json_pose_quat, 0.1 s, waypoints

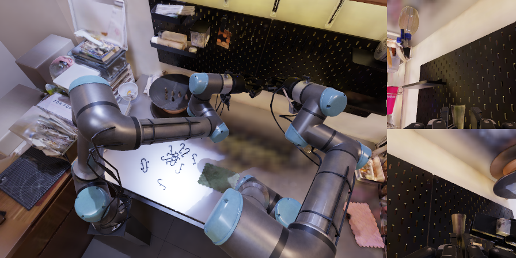R 483 -306 423, 82 32 -48, -36 93 0, 10. L 482 -276 398, 35 -89 -30, 93 36 0, 31. Camera -192 -24 1038, 56 3 -83, 6 -100 0
{"right": {"position": [0.483, -0.306, 0.423], "rotation": [0.500, -0.159, 0.846, 0.095], "gripper": 0.010}, "left": {"position": [0.482, -0.276, 0.398], "rotation": [0.490, 0.455, 0.664, -0.335], "gripper": 0.031}}

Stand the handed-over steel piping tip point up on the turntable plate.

{"right": {"rotation": [0.499, -0.159, 0.847, 0.094], "gripper": 0.000}, "left": {"position": [0.486, -0.287, 0.395], "rotation": [0.492, 0.456, 0.661, -0.336], "gripper": 0.030}}
